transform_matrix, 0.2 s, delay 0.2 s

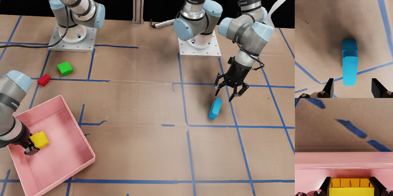R 650 -418 19, -1 0 -100, -83 -56 1, 63. L 450 396 101, 45 -22 -87, 44 90 1, 60. Camera 877 -5 825, -49 7 -87, 1 100 7
right matrix: 0.563 -0.826 -0.013 0.650 -0.826 -0.563 -0.001 -0.418 -0.007 0.011 -1.000 0.019; gripper: 0.063
left matrix: -0.775 0.442 0.451 0.450 0.386 0.897 -0.215 0.396 -0.500 0.007 -0.866 0.101; gripper: 0.060

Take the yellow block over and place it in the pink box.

right matrix: 0.563 -0.826 -0.008 0.652 -0.826 -0.563 -0.002 -0.418 -0.003 0.008 -1.000 0.024; gripper: 0.023
left matrix: -0.776 0.441 0.451 0.450 0.384 0.897 -0.216 0.396 -0.500 0.005 -0.866 0.101
